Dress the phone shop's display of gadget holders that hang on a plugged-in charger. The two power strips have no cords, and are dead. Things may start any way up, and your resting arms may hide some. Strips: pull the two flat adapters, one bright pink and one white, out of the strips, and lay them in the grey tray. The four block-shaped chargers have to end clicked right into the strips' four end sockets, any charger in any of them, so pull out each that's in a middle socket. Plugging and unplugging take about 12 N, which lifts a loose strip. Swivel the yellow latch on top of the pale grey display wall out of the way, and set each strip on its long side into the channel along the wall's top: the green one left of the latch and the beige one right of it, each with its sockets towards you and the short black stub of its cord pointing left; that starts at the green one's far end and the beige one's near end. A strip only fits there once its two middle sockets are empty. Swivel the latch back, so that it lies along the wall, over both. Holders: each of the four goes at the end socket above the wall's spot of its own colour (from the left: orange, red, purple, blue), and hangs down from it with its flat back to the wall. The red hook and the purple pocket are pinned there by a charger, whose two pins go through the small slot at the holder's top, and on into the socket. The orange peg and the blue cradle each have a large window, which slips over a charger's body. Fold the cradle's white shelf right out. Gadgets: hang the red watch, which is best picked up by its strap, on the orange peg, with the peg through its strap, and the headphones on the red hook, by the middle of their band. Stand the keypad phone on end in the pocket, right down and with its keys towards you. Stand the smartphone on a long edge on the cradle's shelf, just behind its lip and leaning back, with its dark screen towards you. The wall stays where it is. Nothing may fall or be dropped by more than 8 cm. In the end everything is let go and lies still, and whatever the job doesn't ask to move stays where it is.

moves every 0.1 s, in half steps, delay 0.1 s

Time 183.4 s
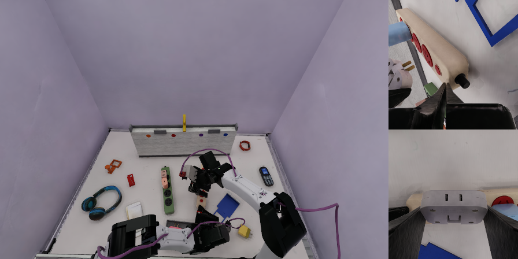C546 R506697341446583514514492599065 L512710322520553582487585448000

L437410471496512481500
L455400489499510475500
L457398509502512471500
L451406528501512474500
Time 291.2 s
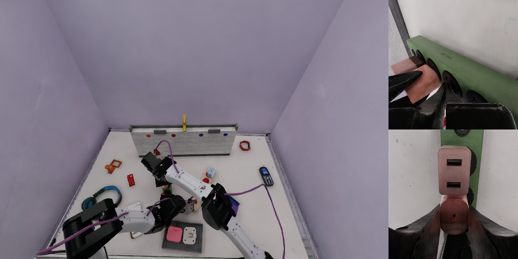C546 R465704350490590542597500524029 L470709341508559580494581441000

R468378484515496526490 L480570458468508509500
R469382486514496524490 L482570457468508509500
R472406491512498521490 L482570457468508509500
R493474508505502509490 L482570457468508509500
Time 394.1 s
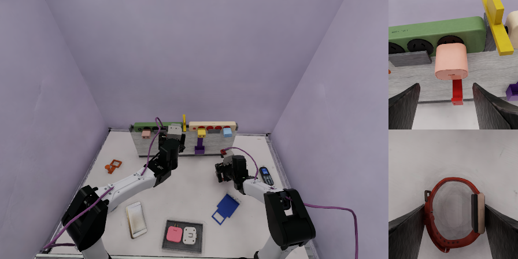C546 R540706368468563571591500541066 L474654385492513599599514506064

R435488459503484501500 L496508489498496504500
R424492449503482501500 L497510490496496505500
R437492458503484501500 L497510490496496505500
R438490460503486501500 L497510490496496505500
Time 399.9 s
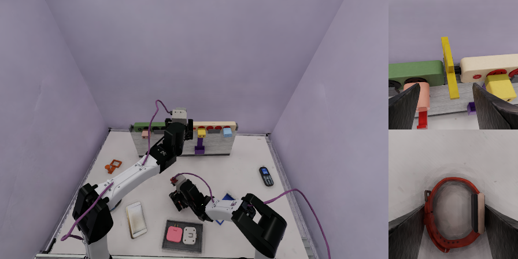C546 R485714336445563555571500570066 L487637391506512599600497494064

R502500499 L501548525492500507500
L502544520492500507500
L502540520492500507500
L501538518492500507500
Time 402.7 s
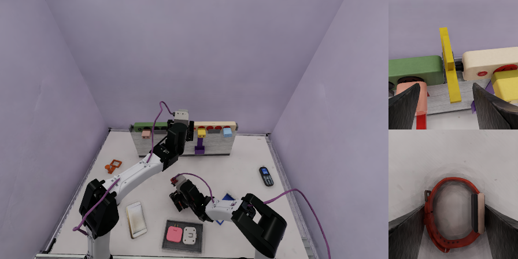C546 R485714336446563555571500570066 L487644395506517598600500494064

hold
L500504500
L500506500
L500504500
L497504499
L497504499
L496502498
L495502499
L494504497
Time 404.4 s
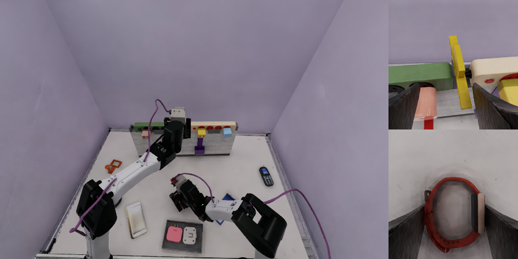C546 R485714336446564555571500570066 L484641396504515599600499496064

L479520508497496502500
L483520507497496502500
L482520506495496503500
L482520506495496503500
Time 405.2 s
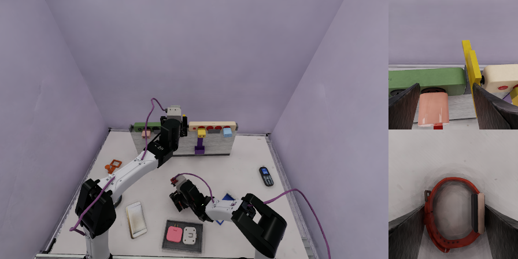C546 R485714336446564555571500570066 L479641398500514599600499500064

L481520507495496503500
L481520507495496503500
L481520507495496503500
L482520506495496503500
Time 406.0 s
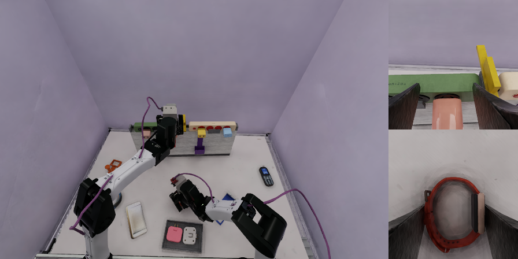C546 R485714336446564555571500570066 L474641401497514599600499504064

L482520506495496503500
L482520506495496503500
L484520505495498503500
L488520503
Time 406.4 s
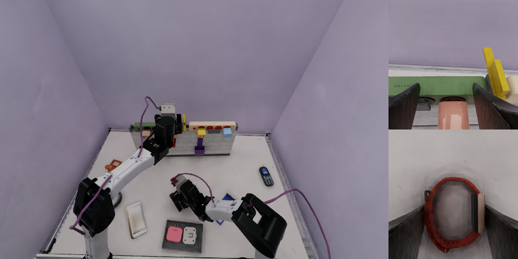C546 R485714336446564555571500570066 L471641401495514599600499505064

L492522502
L497520499
L499520498
L499520498
L499520498
L499520498
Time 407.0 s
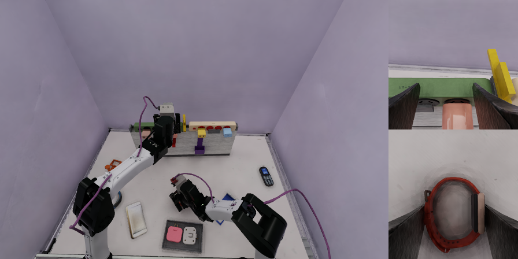C546 R485714336446564555571500570066 L470641402494514599600499506064

L499518498
L499512498
L500506500
L500504500
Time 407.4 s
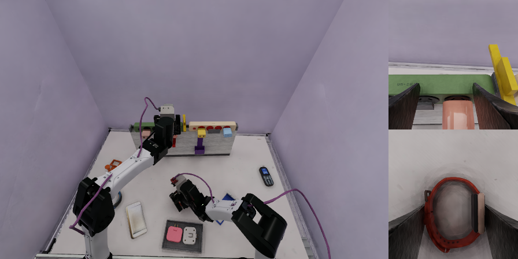C546 R485714336446564555571500570066 L470643402494516599600500506064

hold
hold
hold
hold
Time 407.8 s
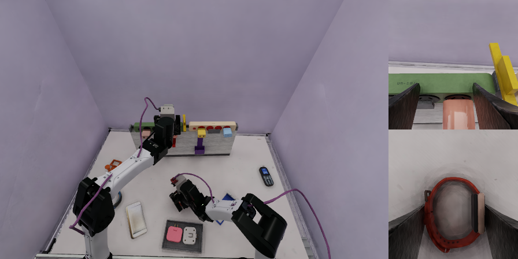C546 R485714336446564555571500570066 L470644402494516598600500506064

R498500501499500498521
R498502501499500498521
R498500501499500498517
hold
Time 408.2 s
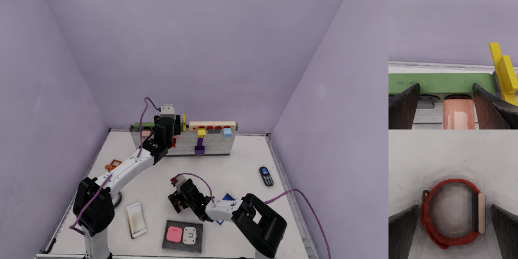C546 R485714336446564555571500570085 L470644401494517598600500506064

R498488504501500502500
R498476504
R499458503506496503500
R502442499508492502500
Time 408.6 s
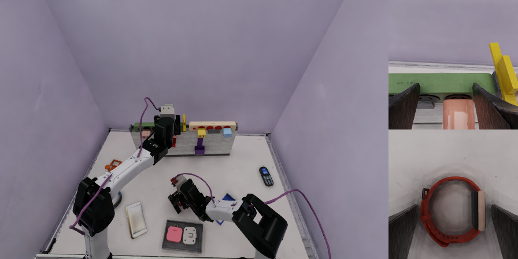C546 R486714336446564554571500571086 L470644401494517598600500506064

R510444494510482497500
R523454487507474489500
R537482481504466479500
R549504472501460469500
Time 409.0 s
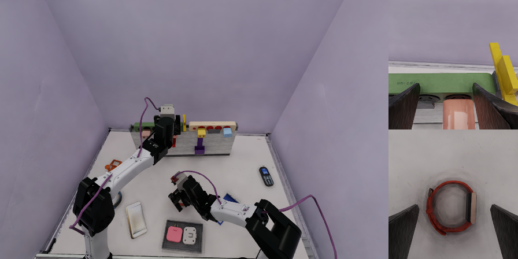C546 R487703335442561554566495575086 L470644401494517598600500506064

R552520466500454463500 L499498494
R555528459498450460500 L499496487
R555528459498448460500 L501494474
R555526459498448460500 L502490460
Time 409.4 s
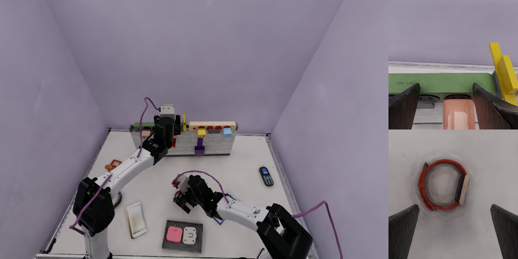C546 R494703333442568544549485586086 L470644401494517598600500506064

R555522459499448462500 L506482443
R553516460499446462500 L509478435
R550512462500446463500 L522478430503502498500
R549510465498446464500 L533482430502502499500
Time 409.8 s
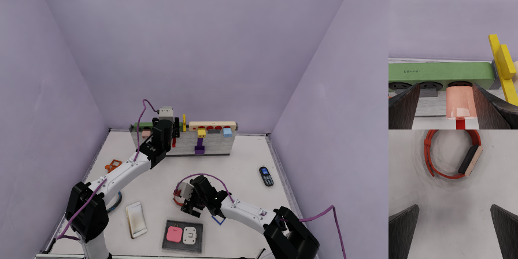C546 R502706328447579532525478594086 L470642395496517598600501504064

R548506468499448466500 L540490442501504497500
R548502470499448466500 L545494453499504498500
R548500470499448466500 L547502466499506498500
R548500468499448466500 L551508475497506499500
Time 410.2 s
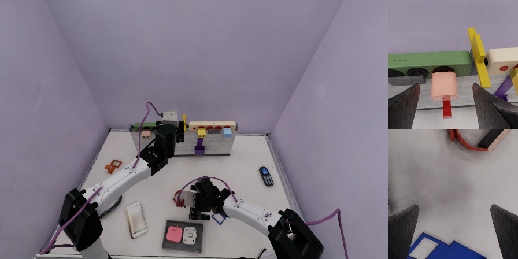C546 R510707323455587521498476597086 L477639387501515599600500499064

R548502468499448466500 L545508495499506498500
R553504467500448463500 L543510510499506498500
R556504470500450463500 L537510527
R559504470500450461500 L539518535
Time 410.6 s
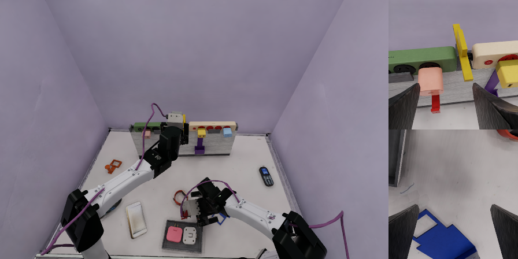C546 R517708319465593512472477593086 L482639386504515599600500496064

R560502472500450461500 L533524537499504498500
R562504471500450461500 L527526535
R549504476498464469500 L520520527
R546508476496466470500 L515512526
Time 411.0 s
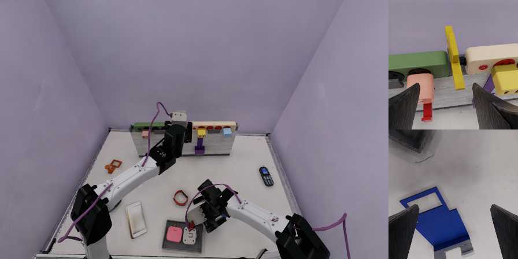C546 R524707317477597508449481584086 L486641390505516599600501495064

R544514472495470471500 L510508522
R543516471495472471500 L512508521
R535516473495478475500 L513506518
R534520471494482478500 L513508518
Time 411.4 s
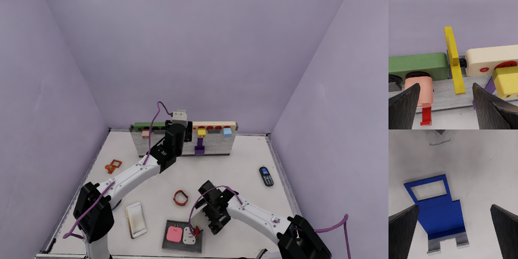C546 R527707316485599508437484576086 L486642392505517598600501494064

R534524471492484479500 L513506515
R535528468492484479500 L512506516
R531526470492486482500 L512506516
R528528472493488483500 L512506516
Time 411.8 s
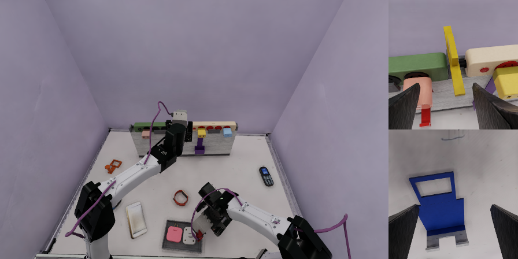C546 R529708315489599507431487572086 L486643392506517598600501494064

R525528476492492486500 L512506516
R520524479493494488500 L512504514
R517520481494496490500 L512502514
R513516483494498490500 L512502514
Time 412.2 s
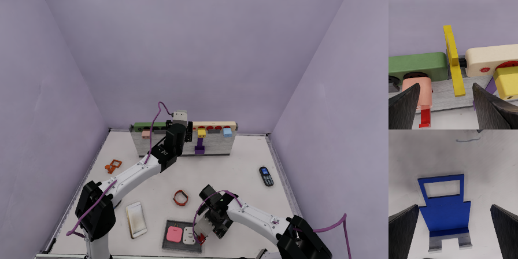C546 R531710314492599506429490569086 L486644393506517598600501494064

R513516483494498490500 L511502512
R513516483494498490500 L510502510
R513516483492498491500 L506502506
R513516483492498491500 L504496502
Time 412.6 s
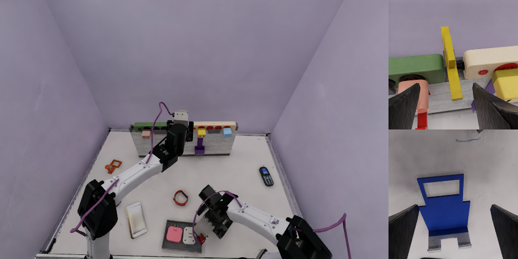C546 R531710314492599507428490569086 L487644394506516598600500494064

R513514486493500492500 L503494501
R511512487494500494500 L500494500
R508508491495500496500
R506504494
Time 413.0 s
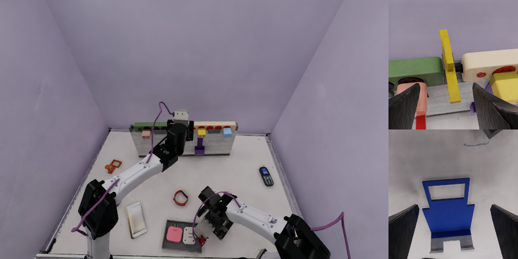C546 R532711312494600505428492569086 L487643394506515599600499494064

hold
hold
hold
hold
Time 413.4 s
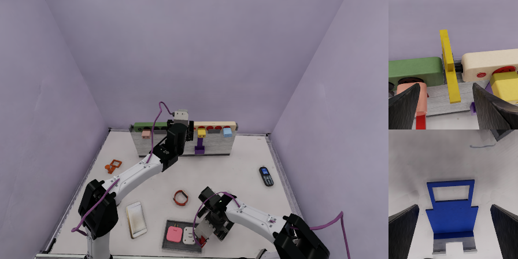C546 R533712312496600504427494569086 L487643394506515599600499494064

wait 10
L499504498497500502500
L496504498
L496504498
L495500499
L498502501
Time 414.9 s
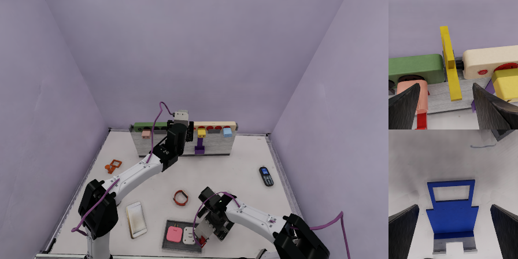C546 R533712312496600504427494569086 L487645394506517598600501494064

L501508502498500501500
L501508502
L501508502
L501506502
L500500500500500500500
L499494498502500499500
L499494498
L494494501
L489494504502498499500
L483494507
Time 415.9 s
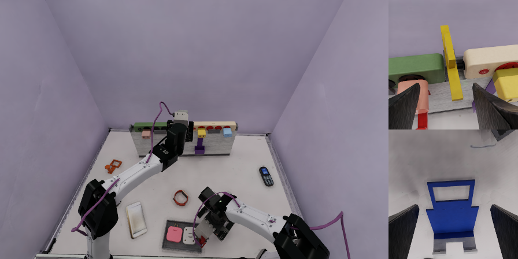C546 R533712312496600504427494569086 L487645394506517598600501494064

L484494505502496499500
L484494505
L484494505502496499500
L482494506
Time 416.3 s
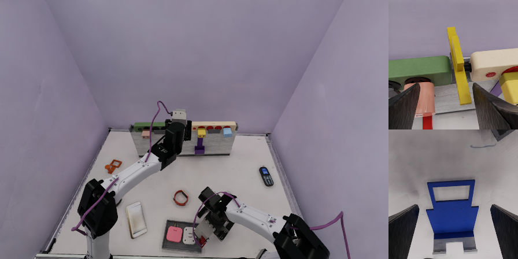C546 R533712312496600504427494569086 L484645396505517598600501495064

L481494507502496499500
L479494508502494499500
L481494507502494499500
L476492507502494499500
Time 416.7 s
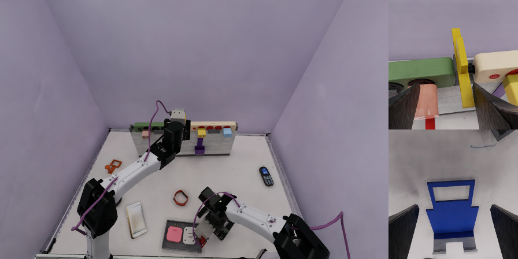C546 R533712312496600504427494569086 L483645397504518598600500495064

L474494508503492501500
L473494509503492501500
L471494510503492501500
L468494512503492501500
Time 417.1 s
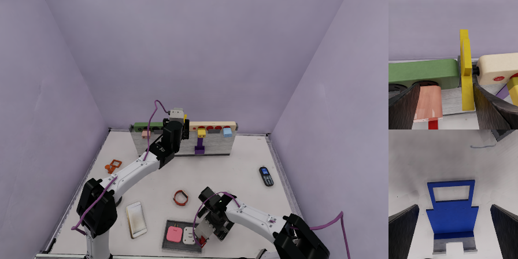C546 R533712312496600504427494569086 L482645397504518598600500496064

L468492509503490501500
L465494511503490501500
L460492511503488501500
L455494514503486501500
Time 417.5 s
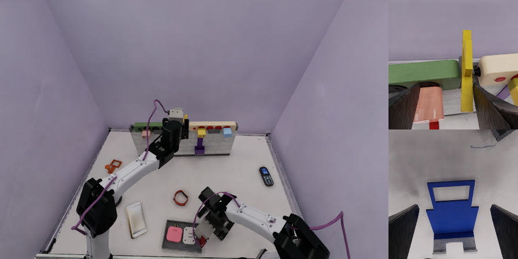C546 R533712312496600504427494569086 L481645398504518598600500495064

L451494515503486501500
L447492517503484501500
L443492517503482501500
L437492518503480501500
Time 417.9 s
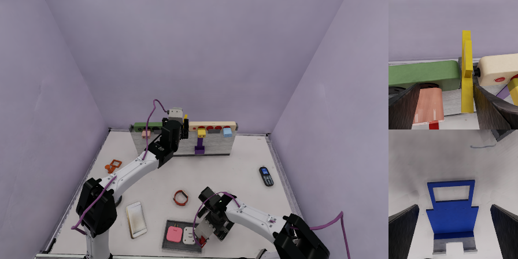C546 R533712312496600504427494569086 L481645398506518598600499494065

L433492520504478502500
L430492519504478502500
L424492521504476502500
L421492523504474502500
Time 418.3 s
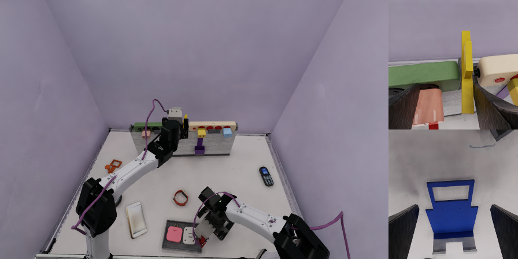C546 R533712312495600504427494569086 L481645398507518598600498493065

L418492522505472504500
L418492522505472504500
L418492522503472505500
L418492522503472505500
L420492521503472505500
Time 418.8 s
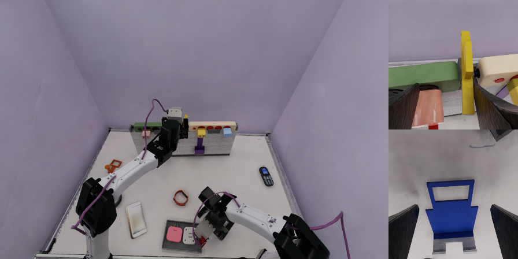C546 R533712312495600504427494569086 L481645399508518598600498492065

L420492521503472505500
L417492520503470505500
L419492519503470505500
L417492520503470505500
R501508497498498497493 L417492520503470505500
R501516495495496496493 L420492521503470505500
R502518492494496494495 L420492521503470505500
